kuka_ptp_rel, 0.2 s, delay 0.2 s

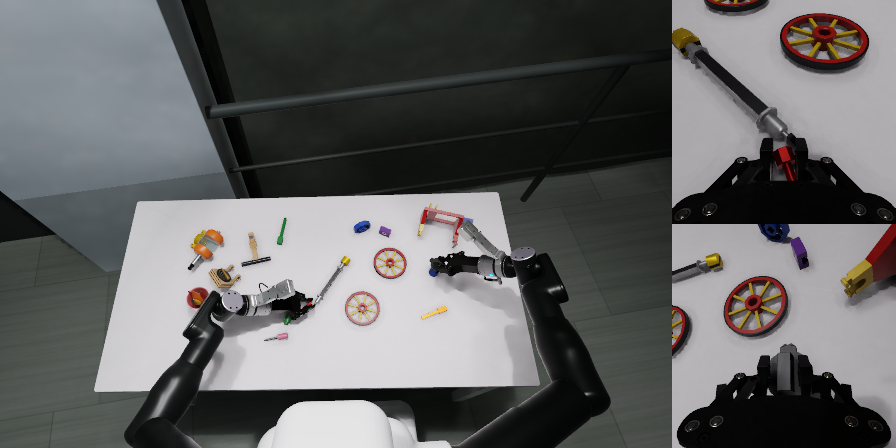R joints 54 58 -69 -59 56 18 53, 517 -337 91, 38 64 -67, 69 -68 -26, 22. L joints -29 41 46 -79 -18 8 -54, 437 60 17, 14 -83 -55, -99 -17 0, 16. Camera 50 -2 1277, 46 -3 -89, -6 -100 0

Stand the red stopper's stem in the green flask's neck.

R: PTP_REL {A1 0.49, A2 1.92, A3 0.26, A4 -1.00, A5 0.10, A6 0.45, A7 1.13}
R: GRIP(22.7)
L: PTP_REL {A1 -1.29, A2 0.30, A3 0.36, A4 -1.95, A5 -0.10, A6 0.66, A7 -2.46}
L: GRIP(0.0)
